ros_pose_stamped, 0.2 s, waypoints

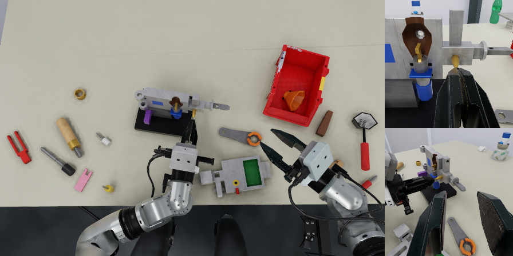R 297 -144 184, 61 79 -12, 79 -61 1, 31. L 338 10 101, 100 -9 -1, -9 -100 -1, 0. Camera 137 -6 823, 26 2 -97, 8 -100 0
right_pose: {position: {x: 0.2970, y: -0.1442, z: 0.1840}, orientation: {x: -0.671, y: -0.334, z: -0.595, w: 0.290}}
right_gripper: {position: 0.0305}
left_pose: {position: {x: 0.3378, y: 0.0102, z: 0.1007}, orientation: {x: 0.711, y: -0.038, z: 0.702, w: 0.029}}
left_gripper: {position: 0.0000}

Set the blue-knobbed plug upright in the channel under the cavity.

right_pose: {position: {x: 0.2971, y: -0.1442, z: 0.1841}, orientation: {x: -0.671, y: -0.335, z: -0.592, w: 0.294}}
right_gripper: {position: 0.0307}
left_pose: {position: {x: 0.3436, y: 0.0098, z: 0.1003}, orientation: {x: 0.715, y: -0.035, z: 0.697, w: 0.027}}
